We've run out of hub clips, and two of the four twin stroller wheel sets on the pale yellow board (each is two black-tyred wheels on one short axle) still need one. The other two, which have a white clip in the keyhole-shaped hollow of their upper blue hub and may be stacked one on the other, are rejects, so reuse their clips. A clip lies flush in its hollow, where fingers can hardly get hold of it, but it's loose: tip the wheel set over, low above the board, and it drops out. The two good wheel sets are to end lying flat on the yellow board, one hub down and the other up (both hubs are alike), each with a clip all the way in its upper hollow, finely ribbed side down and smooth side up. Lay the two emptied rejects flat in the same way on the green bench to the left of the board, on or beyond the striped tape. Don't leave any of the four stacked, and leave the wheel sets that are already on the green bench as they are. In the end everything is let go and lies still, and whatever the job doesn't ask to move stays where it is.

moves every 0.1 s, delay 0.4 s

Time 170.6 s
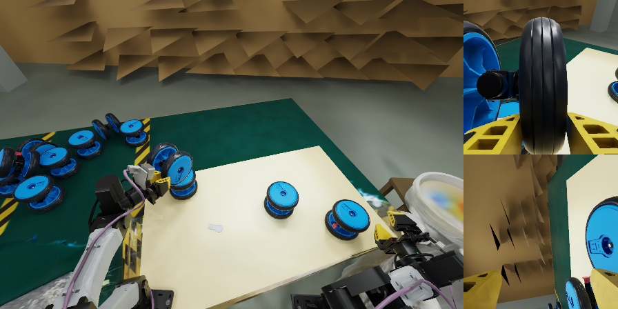C547 R632654322499514599498599486072 L438641359559518579581491442033

L415486549501464465490
L414489547504464464490
L412491546507464464490
L412496544511465465490
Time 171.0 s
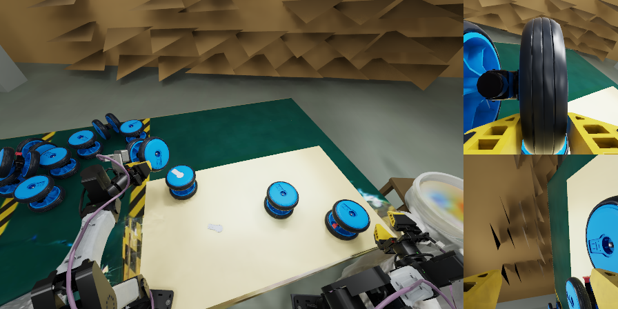C547 R632654322499514599498599486072 L416639373536515592587458473033

L411499542513465465490
L413505539516466466490
L414508537518466466490
L417514534521468469490
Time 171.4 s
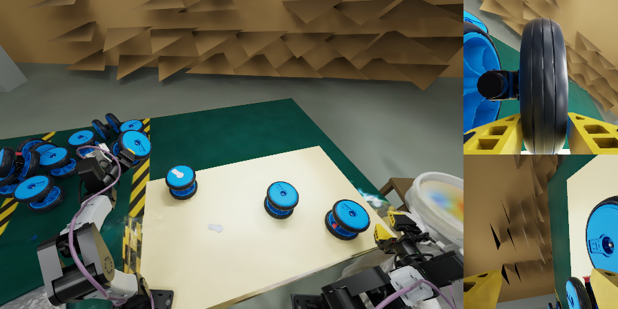C547 R632654322499514599498599486072 L394643387510512599570429501033

L419519531522469470490
L425528526523472474490
L430535521522474477490
L443539514520479483490
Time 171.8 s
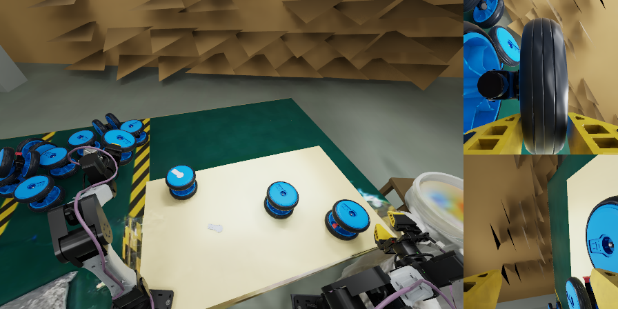C547 R632654322499514599498599486072 L372652401484508598540409514033

L453542509517482487490
L466535502514487492490
L475528498511490496490
L481516494509492499490
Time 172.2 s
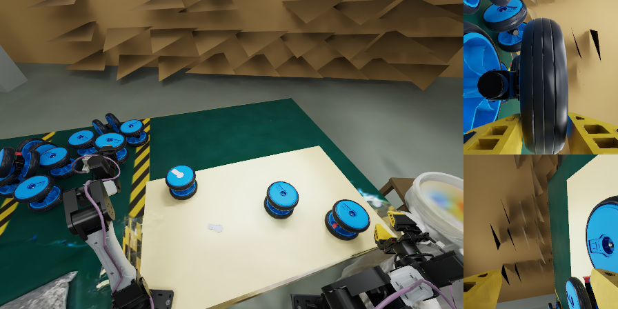C547 R632654322499514599498599486072 L355669413463503593512401508033

L483510494508493501490
L485512493505493500490
L485514492503493500490
L486513492501494499490
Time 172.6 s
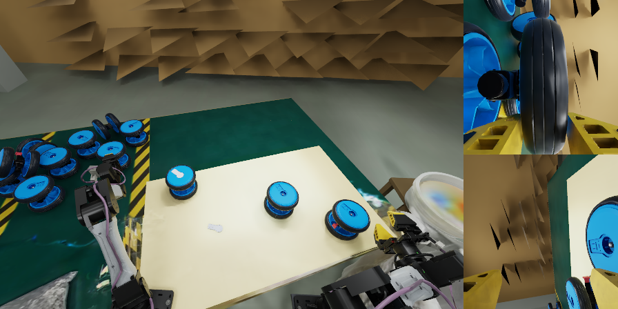C547 R632654322499514599498599486072 L349685416456503590501400503033

L486512492501494499490
L486512492501494499490
L486512492501494499490
L486512492501494499490
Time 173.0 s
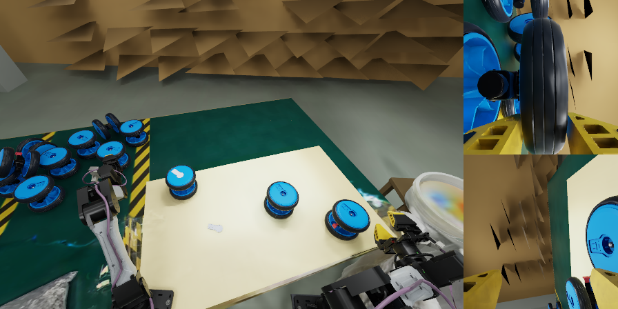C547 R632654322499514599498599486072 L349686416456499590502400500033

L486512492501494499490
L486511492500494499490
L488510493499495499490
L490510494498495500490
L491510495497496500490
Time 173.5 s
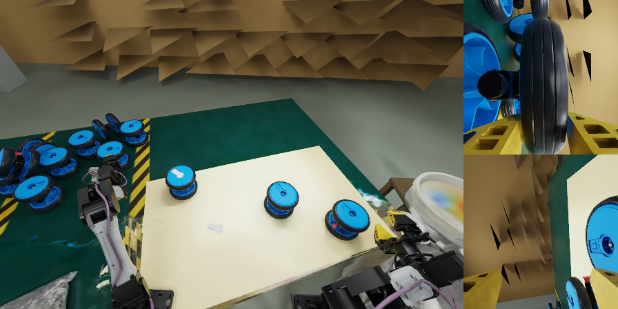C547 R632654322499514599498599486072 L348686416456498590502400498033

L493509496497497500490
L494509496497497499490
L495509497497498499490
L495509497497498499490
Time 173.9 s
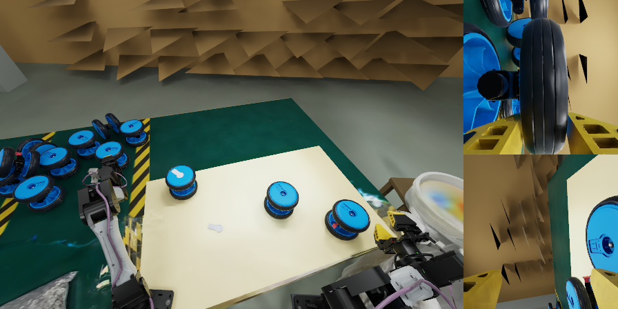C547 R632654322499514599498599486072 L347687416454496588502400496033

L497509498497499499490
L497509498497499499490
L498509498497499499490
L498508498497499499540
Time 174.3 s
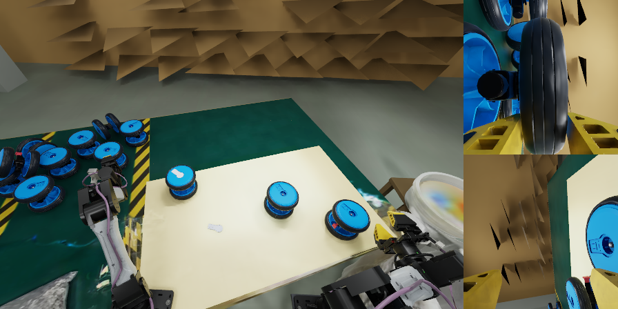C547 R632654322499514599498599486072 L346687415452495588502400496033

L498508498497499499540
L499508499497500499533
L511506506498504498500
L521502512500507498500
L521500511501507499500
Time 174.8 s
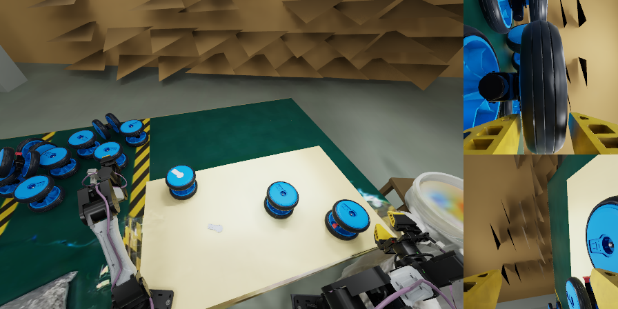C547 R632654322499514599498599486072 L344687414450496586503400497054

L518499510501507499500
L512499506501505499500
L505499502501503499500
L500500499
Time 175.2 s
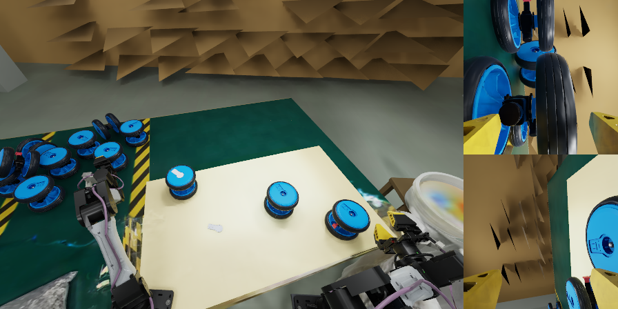C547 R632654322499514599498599486072 L340689411446498584503400500071

L498500498
L498501498
L499501498499499500500
L499501499
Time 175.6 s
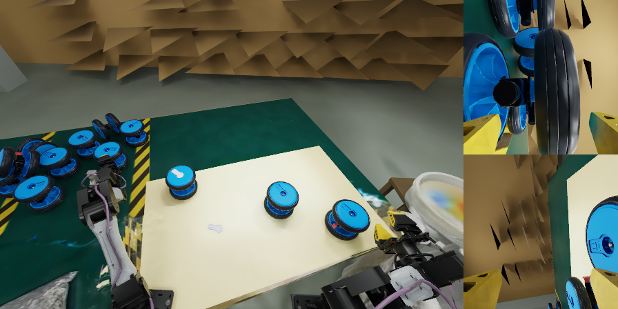C547 R632654322499514599498599486072 L344689414450498587502400499071

L499502499
L498503498
L498503498
L498503498
L499504499
L500504499498499499500
L500505499
L499505499
L499503499
L500501496
L502500493
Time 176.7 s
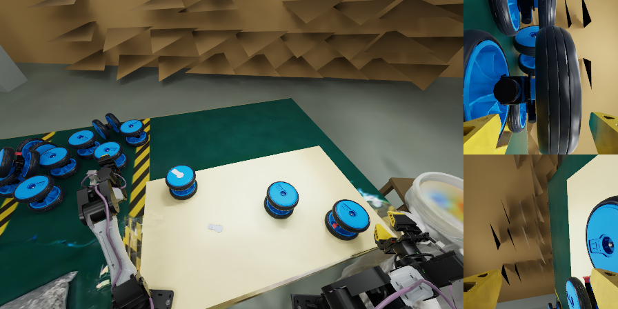C547 R632654322499514599498599486072 L345689414451499587501400499071

L506497488498500500500
L510492484498501499500
L518489479496504498500
L525485477497508499500
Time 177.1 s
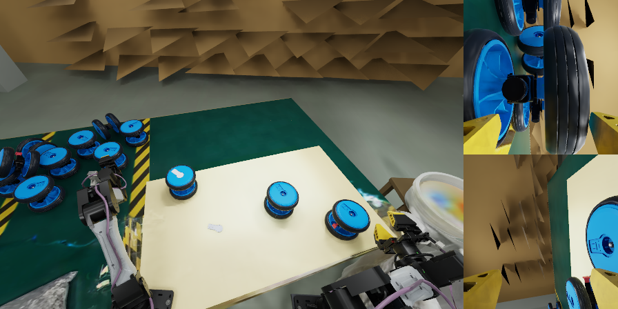C547 R632654322499514599498599486072 L345691413451500587500400501071

L538475475499517500500
L549458476503526502500
L562446473507536503500
L571442470510544504500
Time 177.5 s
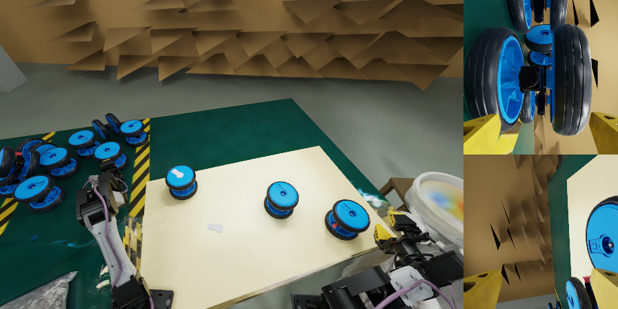C547 R632654322499514599498599486072 L349694407452506588498400505072

L578449465511549504500
L583457462511552503500
L586466459510553503500
L587470457510554504500
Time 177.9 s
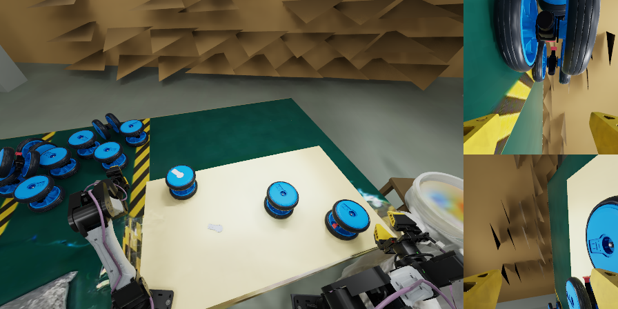C547 R632654322499514599498599486072 L365693397475513596494401512072

L584476456511553504500
L581481455511552504500
L573487459510546504500
L565493463508541503500
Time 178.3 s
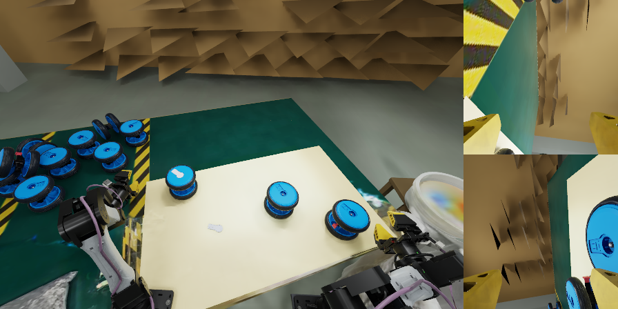C547 R632654322499514599498599486072 L388687387523508597494401510072

L550498474506530502500
L534502483503520501500
L518503490502511500500
L509500494502506501500
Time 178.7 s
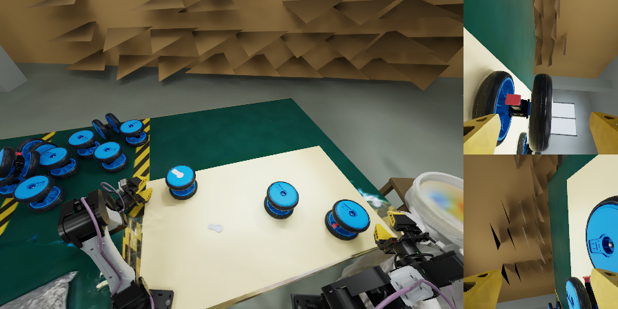C547 R632654322499514599498599486072 L410685376564502577496400506072

L504498497502503501500
L503496498502502501500
L503496499
L503496499
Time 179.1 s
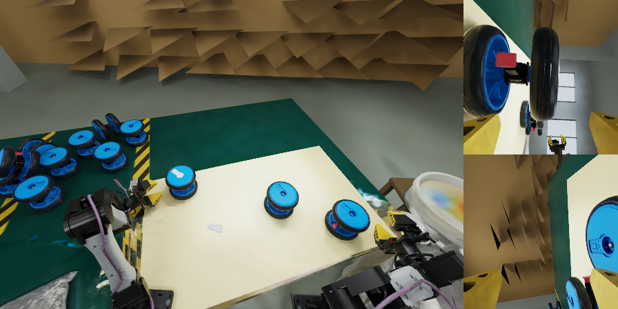C547 R632654322499514599498599486072 L420686372578500563497400505072

L502496499
L502496499
L501496500
L500497500
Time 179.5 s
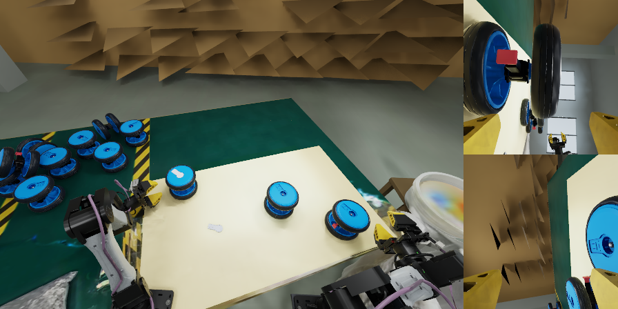C547 R632654322499514599498599486072 L421686372579500562497400504072

L500497500
L500497500
L500497500
L499497500
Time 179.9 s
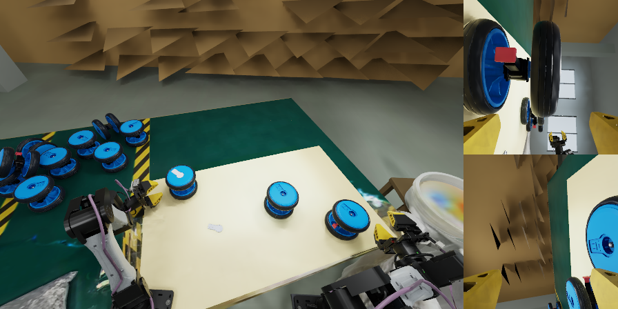C547 R632654322499514599498599486072 L421686371579500561497400504072

L499497500
L500498500
L499498500
L499500500
L500500500
hold
L502501504502499501500
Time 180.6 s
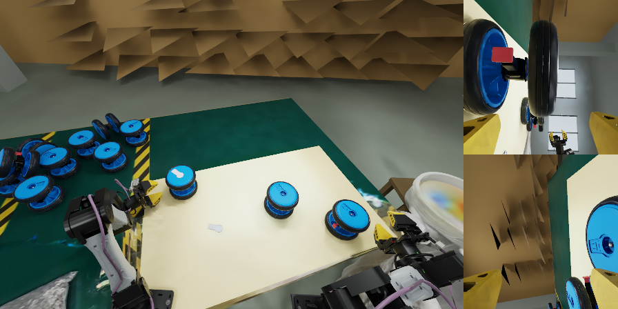C547 R632654322499514599498599486072 L421685371579500561498400503072

L504501507504498501500
L510503512504498501500
L516507516
L518512519498498498500
L518513522496498497500
L513510519497498497500
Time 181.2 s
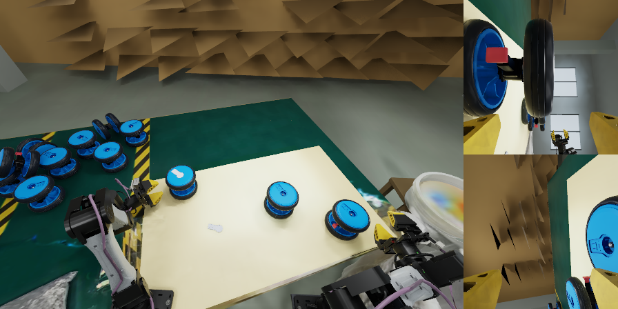C547 R632654322499514599498599486072 L422684372580499560499400499072

L509507515497498498500
L503506510497497498500
L499507508497497498500
L497507507497497498500
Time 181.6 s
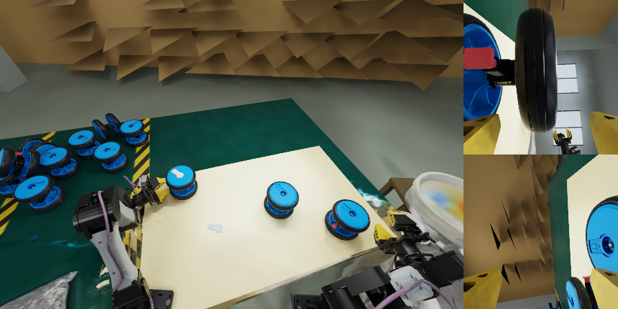C547 R632654322499514599498599486072 L430685375581498558500400498072

L497507507497498498500
L497507507498498498500
L497507506498498499500
L498507505498498499500
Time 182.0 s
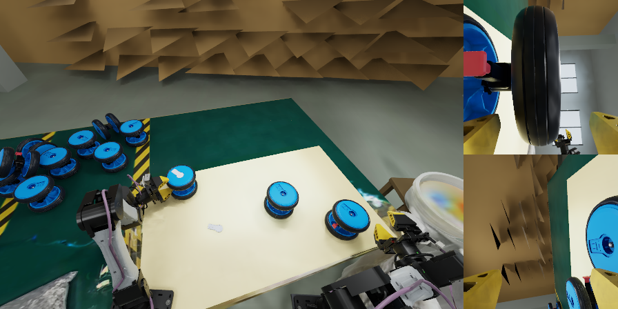C547 R632654322499514599498599486072 L432685377581498558499400498072

L499505503
L500504502
L500502501
hold
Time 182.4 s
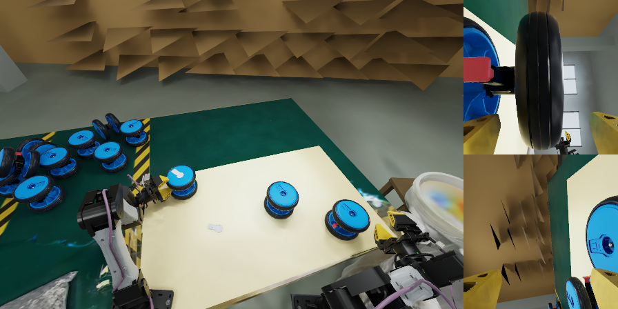C547 R632654322499514599498599486072 L431685378581498559499400498072

hold
hold
L500501500499500500460
L500501500499500500460
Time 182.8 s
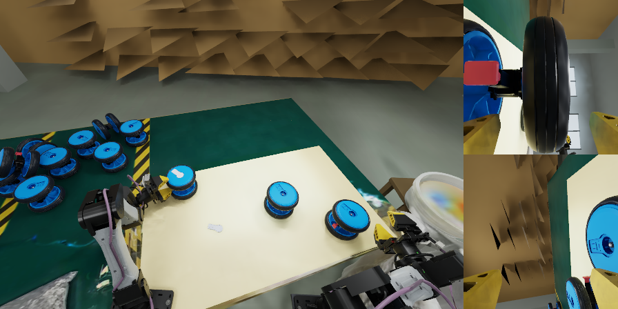C547 R632654322499514599498599486072 L431686378580498560498400499072

L500500500500500500460
L500502499499500500467
L500502499499500499468
L501502499499500499468
L500502499499500499468
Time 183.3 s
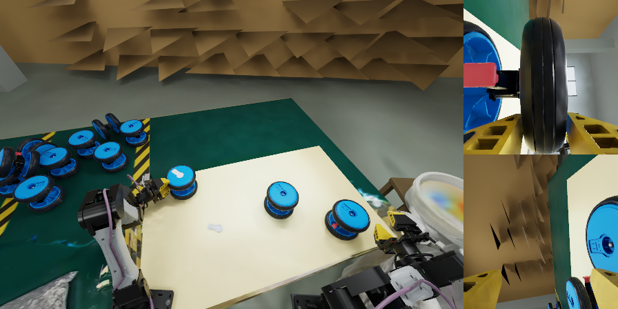C547 R632654322499514599498599486072 L431686379580498560498400499033

L501502499
L501502499
L500494500
L500486501500500500490
L500476501501500501490
L499466501
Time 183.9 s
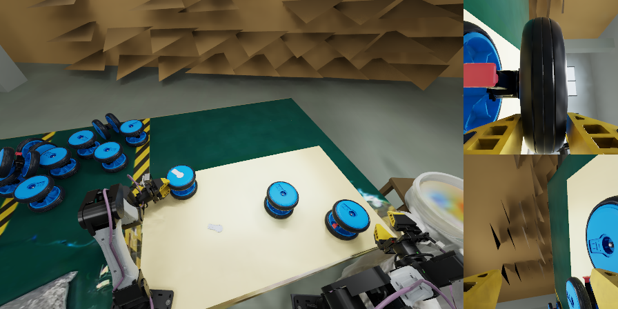C547 R632654322499514599498599486072 L431686379580498560498400499033

L500460497503499505490
L501455494508498510490
L503454489516497519490
L504458486522496526490
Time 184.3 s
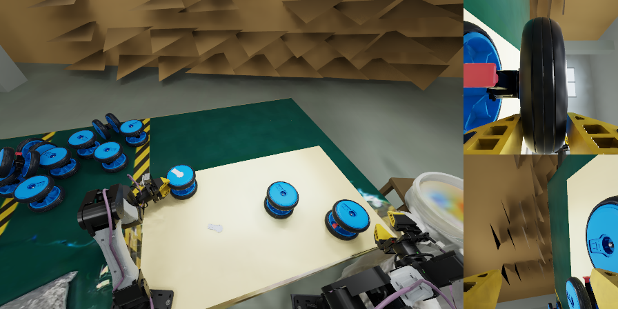C547 R632654322499514599498599486072 L431685379580499561497400502033

L505466482528495534490
L505473480532494539490
L505477480536493543490
L504477482540493546490
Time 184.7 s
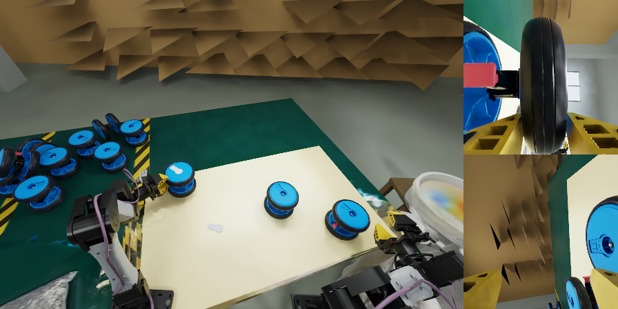C547 R632654322499514599498599486072 L431676377577505563504400502033

L503476484543493547490
L502474486546492548490
L501479488546494547490
L502482491546495546490
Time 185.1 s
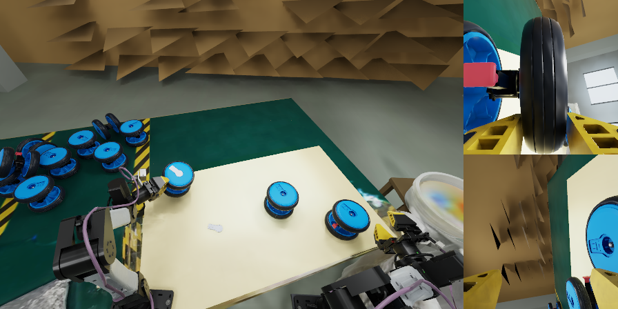C547 R632654322499514599498599486072 L433672371569517570537408485033

L501483496546499545490
L501481499547502544490
L498478504546505544490
L497478507545507543490
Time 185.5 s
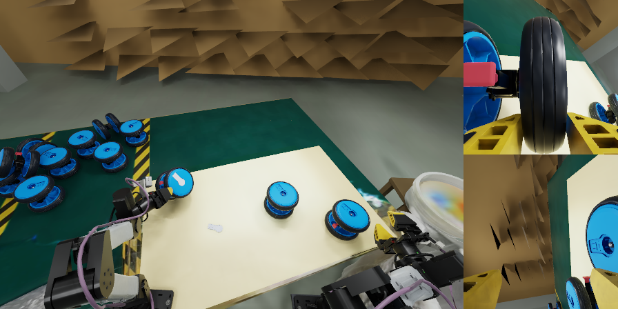C547 R632654322499514599498599486072 L436676363557525578570435470033

L498475509544509543490
L498473509544510543490
L499471509544510543490
L500469509544511543490
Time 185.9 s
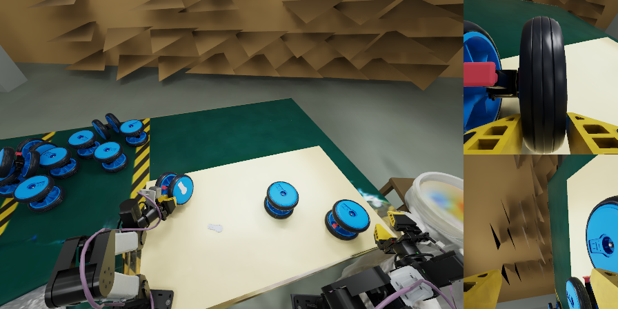C547 R632654322499514599498599486072 L437683360552527581585472455033

L500467508543511542490
L501467508541511540490
L501466507535510534490
L501467506529509529490
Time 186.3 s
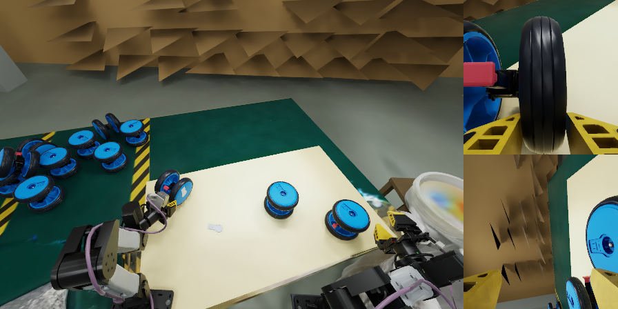C547 R632654322499514599498599486072 L437687360550529582583512445033

L501467504522507521490
L501465503516506514490
L501462504515504509490
L501462506514503506490
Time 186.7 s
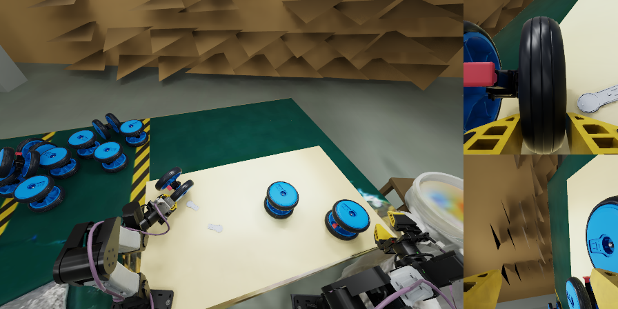C547 R632654322499514599498599486072 L437687360549529582568547443033

L500464508515503505490
L500464510516503504490
L501462511517503504490
L500461512518503504490
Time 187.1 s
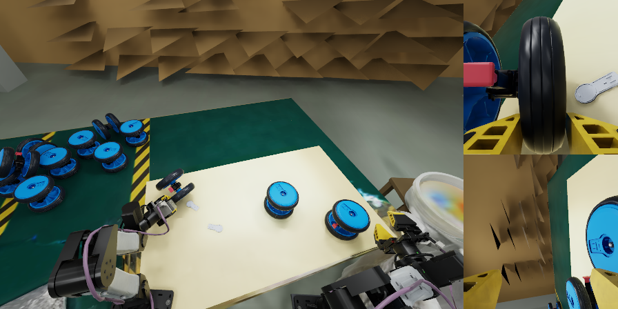C547 R632654322499514599498599486072 L438687358549533581560554441033

L501461512518503505490
L501463511517503504490
L501470508514503503490
L502480505510503502490
